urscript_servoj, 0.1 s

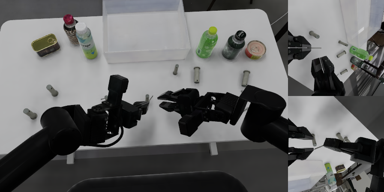R joints -37 -51 69 -95 13 -12 21, 423 -55 114, 30 78 -56, 67 24 70, 22. L joints -19 38 -47 -112 70 38 20, 406 9 106, 48 -61 -63, -52 -77 36, 2. Camera 143 11 846, 38 0 -93, 1 -100 0
servoj([-0.6433, -0.8948, 1.2044, -1.6598, 0.2226, -0.2175, 0.3648]) # right
rq_move(203) # right
servoj([-0.3241, 0.6715, -0.8212, -1.9578, 1.2304, 0.6596, 0.3495]) # left
rq_move(250) # left

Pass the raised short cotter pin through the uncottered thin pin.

servoj([-0.6836, -0.7925, 1.1981, -1.4613, -0.0001, -0.2820, 0.5320]) # right
rq_move(191) # right
servoj([-0.2267, 0.6061, -0.8422, -2.0433, 1.1619, 0.6099, 0.6651]) # left
rq_move(255) # left
